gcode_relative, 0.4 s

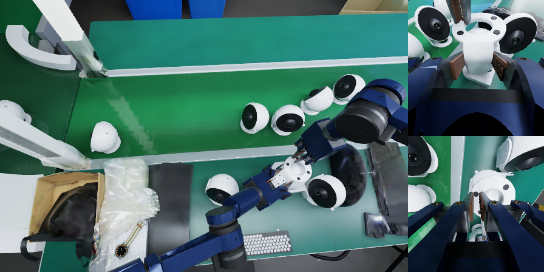R 555 -313 156, -2 2 -100, -96 -27 2, 9. L 500 -268 119, 35 -70 -63, -89 -46 2, 44. Camera 367 1 780, 40 -2 -92, -3 -100 1

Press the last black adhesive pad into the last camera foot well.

T1 G91 G1 X-1.4 Y0.9 Z6.3 A-0.1 B0.1 C0.0 S14.4
T2 G91 G1 X0.0 Y0.0 Z0.0 A0.0 B0.0 C0.0 S38.4
